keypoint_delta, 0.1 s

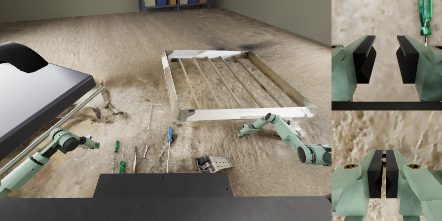R 604 924 568, -2 98 22, 100 0 8, 4. L -451 811 409, 0 95 30, 100 0 0, 22. Base. Camera 957, 1 74 67, 100 -1 0

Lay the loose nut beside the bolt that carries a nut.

R500481500503500501494500500 L500500500504500500495500500 B500500500
